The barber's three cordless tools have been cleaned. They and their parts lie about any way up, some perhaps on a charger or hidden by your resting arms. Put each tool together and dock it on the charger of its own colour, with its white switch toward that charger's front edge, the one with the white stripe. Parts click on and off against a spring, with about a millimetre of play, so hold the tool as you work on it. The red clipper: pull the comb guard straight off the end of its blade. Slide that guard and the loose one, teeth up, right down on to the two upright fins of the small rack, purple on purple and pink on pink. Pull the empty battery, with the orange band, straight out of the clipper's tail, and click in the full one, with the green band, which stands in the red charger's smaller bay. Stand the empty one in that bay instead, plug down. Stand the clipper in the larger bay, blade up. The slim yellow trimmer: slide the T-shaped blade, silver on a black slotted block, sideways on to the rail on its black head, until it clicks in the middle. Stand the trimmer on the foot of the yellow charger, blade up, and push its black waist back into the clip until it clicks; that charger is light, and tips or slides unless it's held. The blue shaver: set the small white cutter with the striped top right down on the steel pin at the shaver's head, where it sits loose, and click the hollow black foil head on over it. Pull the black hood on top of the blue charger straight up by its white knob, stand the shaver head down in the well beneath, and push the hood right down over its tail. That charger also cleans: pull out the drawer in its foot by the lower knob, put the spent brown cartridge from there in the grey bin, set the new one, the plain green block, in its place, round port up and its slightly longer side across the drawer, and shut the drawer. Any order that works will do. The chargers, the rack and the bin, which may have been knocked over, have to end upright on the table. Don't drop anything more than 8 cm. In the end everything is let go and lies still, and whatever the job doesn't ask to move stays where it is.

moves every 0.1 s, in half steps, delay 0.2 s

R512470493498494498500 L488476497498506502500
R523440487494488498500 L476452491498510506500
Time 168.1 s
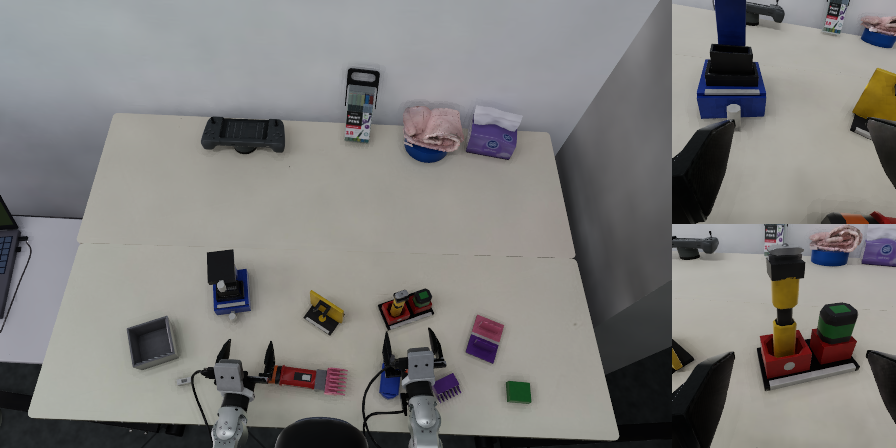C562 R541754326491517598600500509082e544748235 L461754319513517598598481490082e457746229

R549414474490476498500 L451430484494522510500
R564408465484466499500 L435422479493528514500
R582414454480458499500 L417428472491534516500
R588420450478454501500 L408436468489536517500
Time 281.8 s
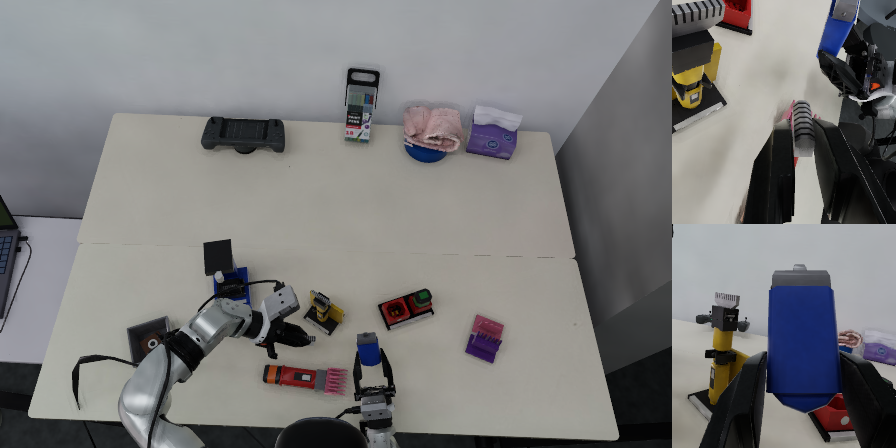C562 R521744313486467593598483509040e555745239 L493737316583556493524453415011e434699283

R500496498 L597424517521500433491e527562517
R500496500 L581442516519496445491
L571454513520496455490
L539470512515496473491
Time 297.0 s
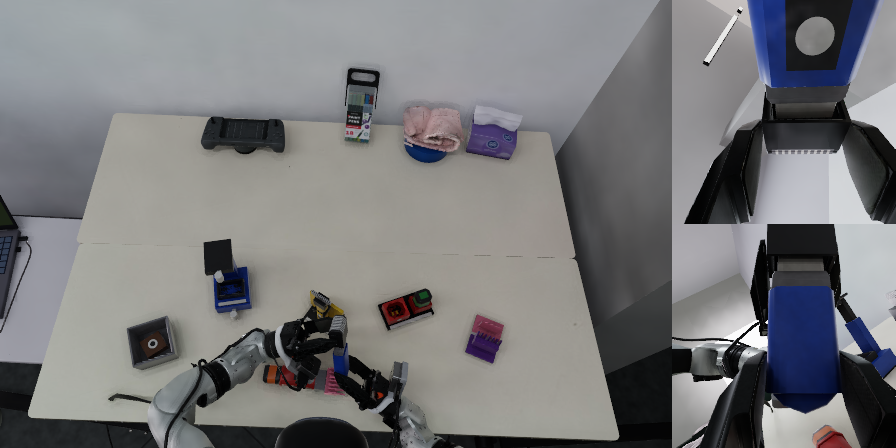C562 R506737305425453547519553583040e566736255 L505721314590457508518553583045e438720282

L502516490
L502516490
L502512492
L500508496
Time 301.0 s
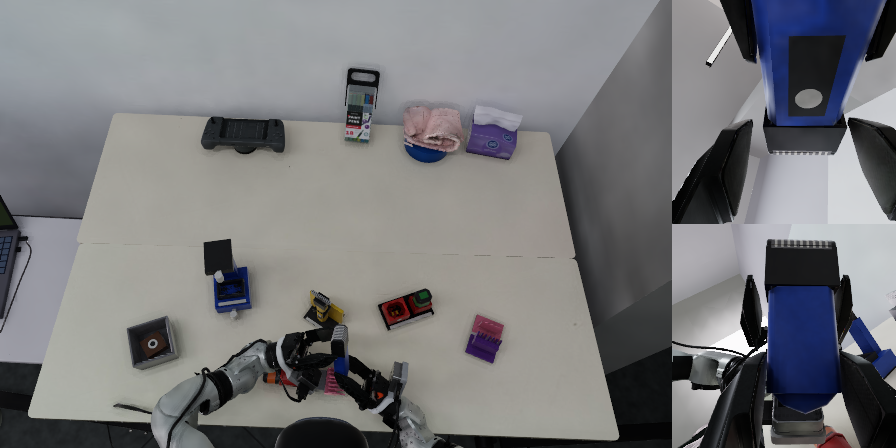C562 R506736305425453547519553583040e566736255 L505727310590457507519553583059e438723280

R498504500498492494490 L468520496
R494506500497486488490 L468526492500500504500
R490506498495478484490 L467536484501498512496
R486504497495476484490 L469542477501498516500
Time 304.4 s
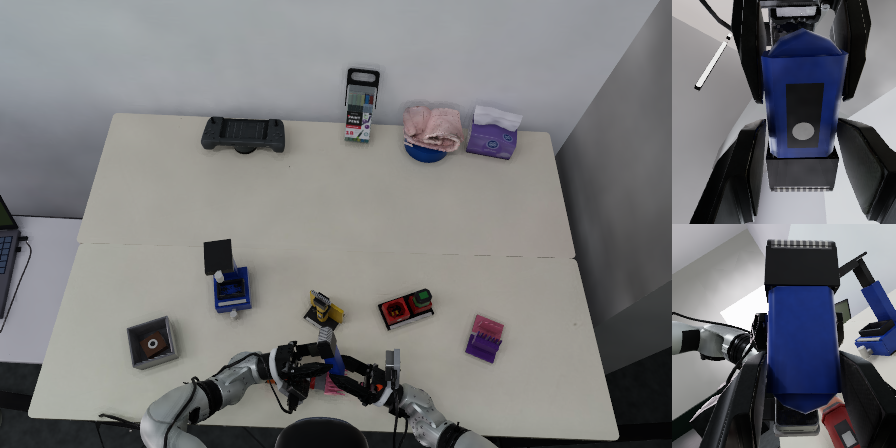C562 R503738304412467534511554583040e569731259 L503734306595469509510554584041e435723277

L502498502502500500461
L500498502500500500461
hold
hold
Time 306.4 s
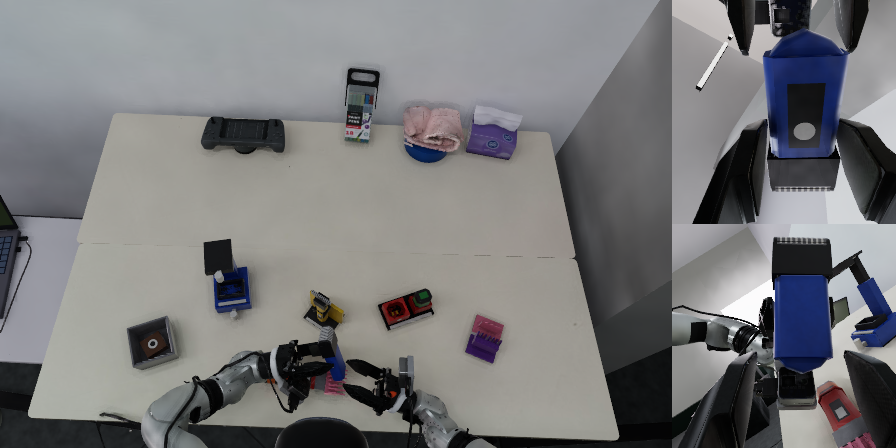C562 R510741301412467533512554584053e571729256 L503733307594467508511553584040e435723277

R504500502 L457490514460494458490
L455492514458492454490
L453494512458492454490
L455496512458494454490
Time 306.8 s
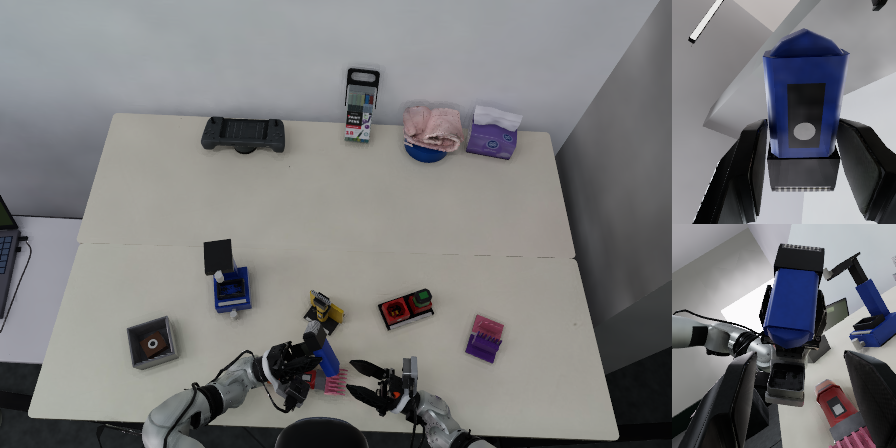C562 R511741302412467533512553584053e571729256 L498731308585451519521564574040e435726275

L455500512458494454490
L454502510458494452490
L454504508458494452490e498528462
L454506508458494452490e498528460
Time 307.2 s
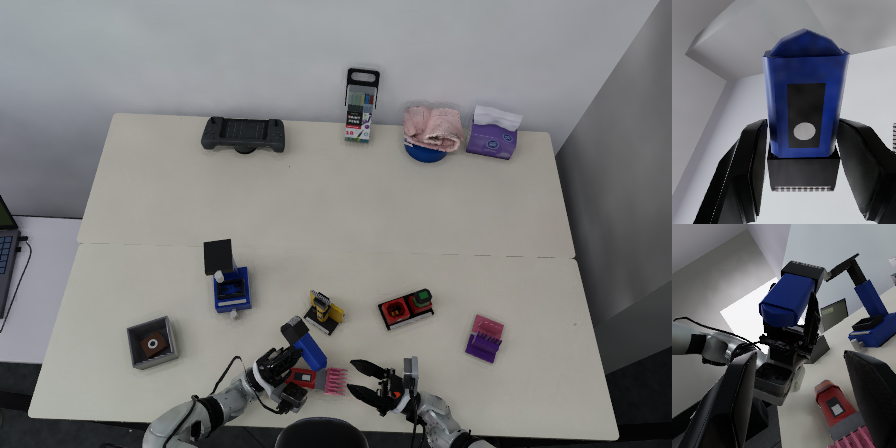C562 R511741302412467534512554584053e571729256 L490730311568436536537573558040e435730271

L454506510460496452490
Re498508492 L457504514460496452490
Re498508492 L457510512460496450490
L457514512458496450490e498518460
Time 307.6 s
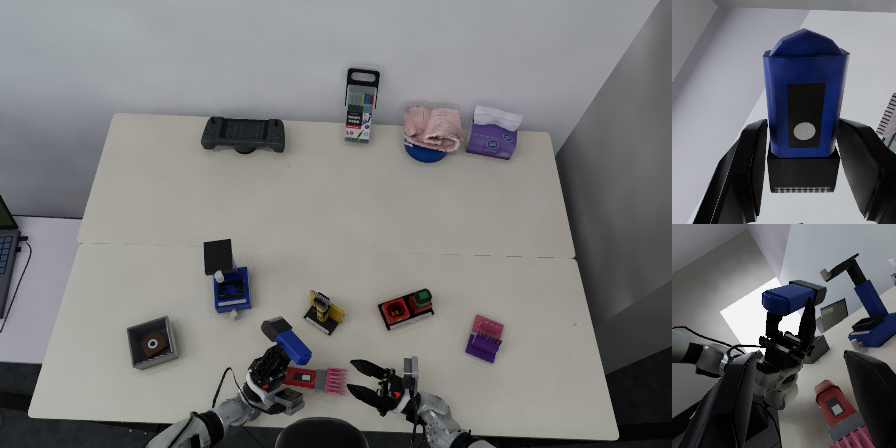C562 R511741302413466535512554583053e571729255 L481731313544431558557571541040e435734264

L455516512458496452490e498518456
L455516514458496452490
L457512518462496452490
L457518520460496452490
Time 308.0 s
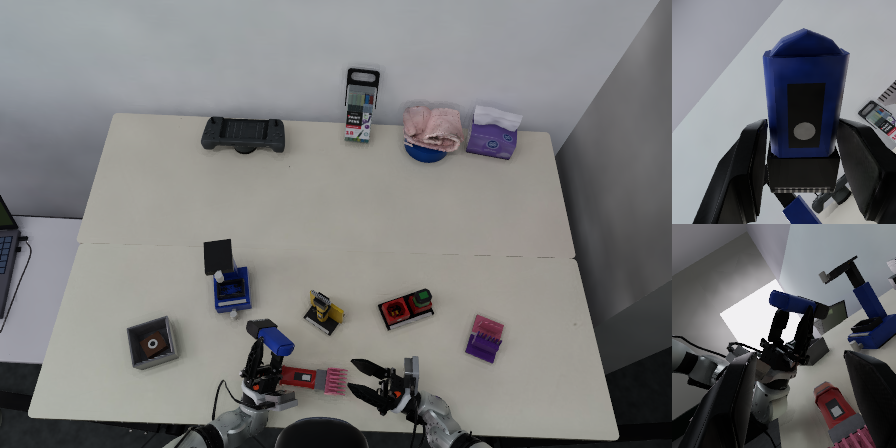C562 R511741302412466534512554583053e571730255 L474733315524437574573562529040e434736259

L455522522458496450490
L455524526458496450490e493502474
L455526528458496450490e493500476
L454528534460496450490
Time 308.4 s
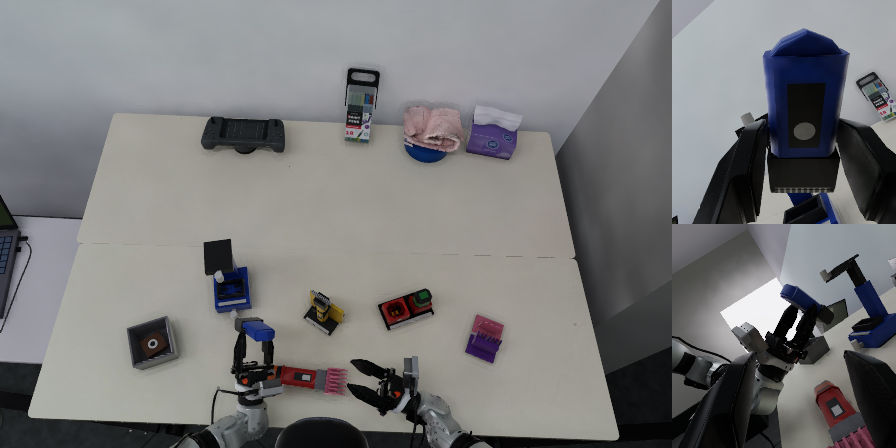C562 R511741302412467534512554584053e571730255 L465735320504453588587545520040e433736256

L454528540460496450490
L452536550460496450490
L451538560460496452490
L457534564468496460490
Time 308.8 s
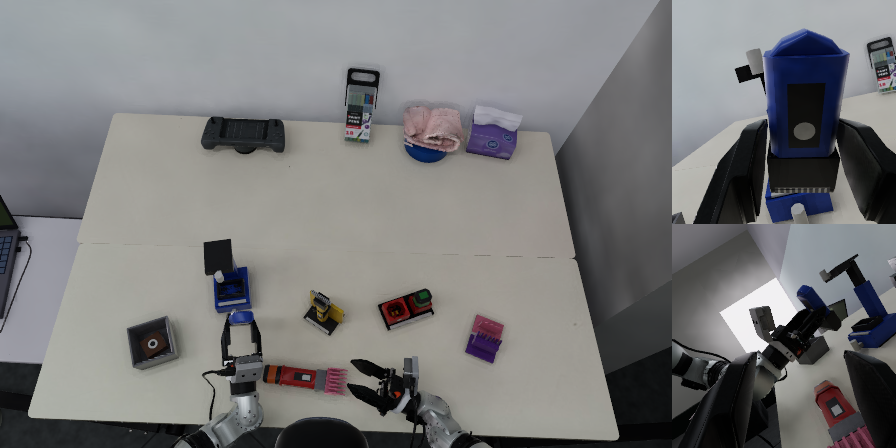C562 R511741302412467534512554583053e571730255 L457740327490478597596522515040e432735255

L461534560472496469490
L478524535485498483490
L489514513494500492490
L498504500
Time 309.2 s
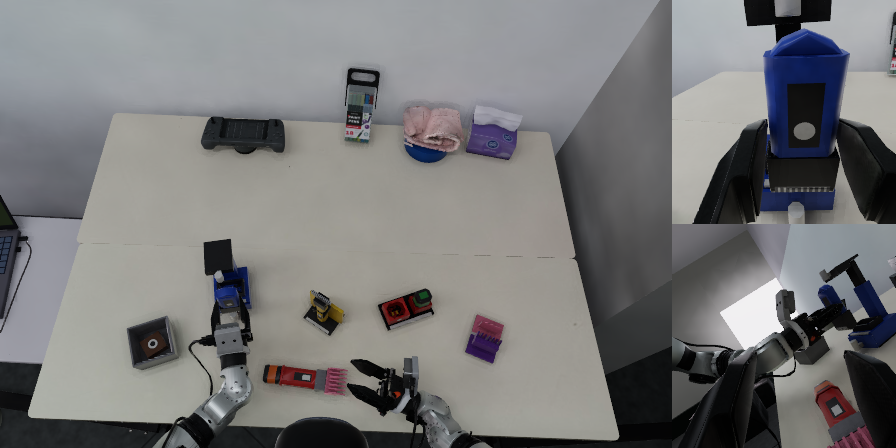C562 R511741302412467534512554583053e571730255 L450745338484499599599502516040e432734259

hold
hold
hold
hold
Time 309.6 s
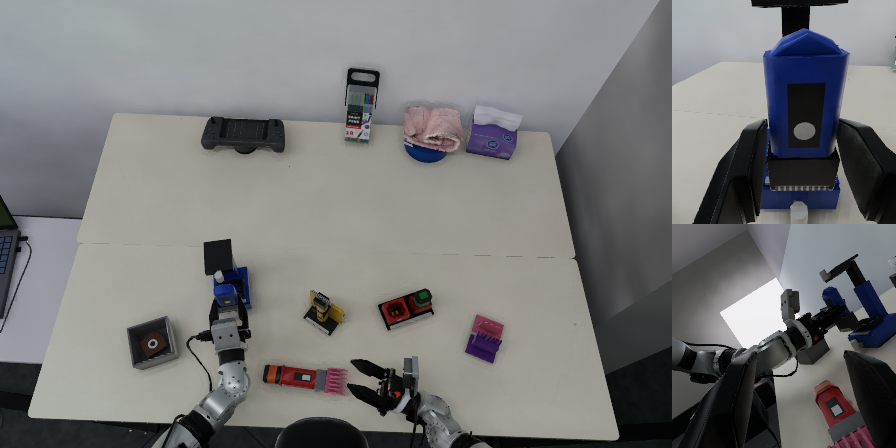C562 R511741302412467534512554583053e571730255 L449746339484502599599500516040e432734259

hold
hold
hold
hold
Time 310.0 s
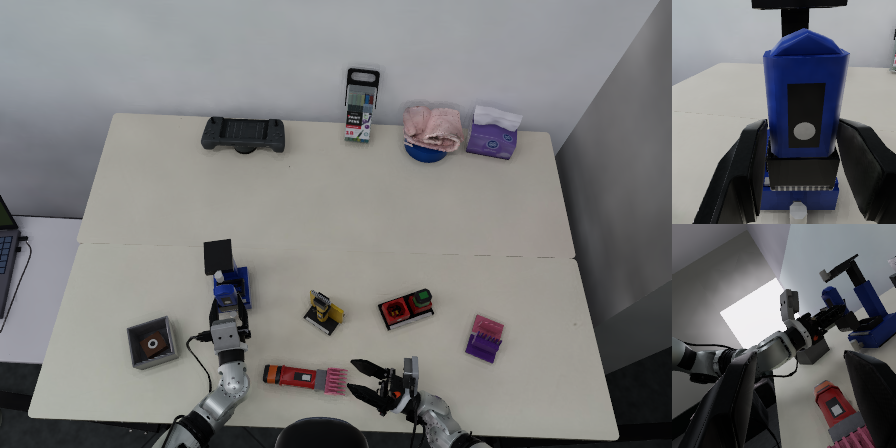C562 R511741302412467534512554583053e571730255 L449746339484501599599500516040e432734259

L497498512
L493496522
L492496532
L494500534498502498490
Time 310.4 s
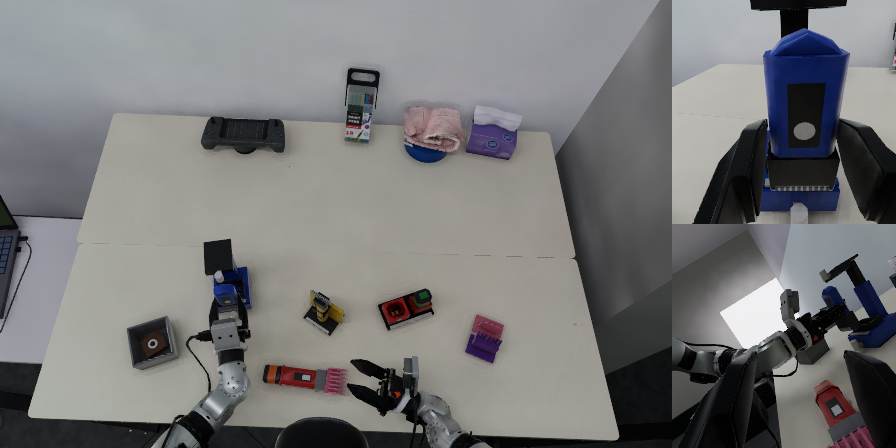C562 R511741302412467534512554583053e571730255 L449746340484500599599501516040e432734260

L494502536
L492504532
L495502522
L495502518
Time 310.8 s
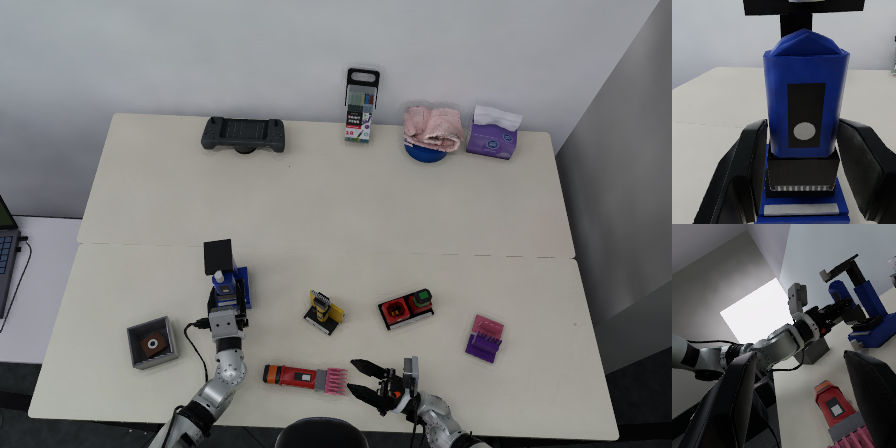C562 R511741302412467534512554583053e571730255 L447745346486501599599501514040e434734263

L499500520
L499502518
L498502510
L500500504
